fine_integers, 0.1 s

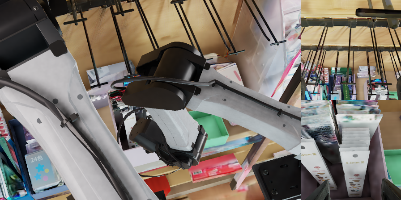R 281 23 252, 71 -1 -70, -2 -100 -1, 57. L 278 242 825, 84 2 -54, 2 -100 1, 98. Camera -146 162 1227, 46 -13 -88, -27 -96 0
28120,2350,25231,-28960,377,-12142,5744,27847,24160,82460,-27513,-337,-15040,9814

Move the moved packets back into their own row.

28750,2392,25016,-29058,225,-12482,5815,27848,24159,82464,-27503,-329,-15058,9820
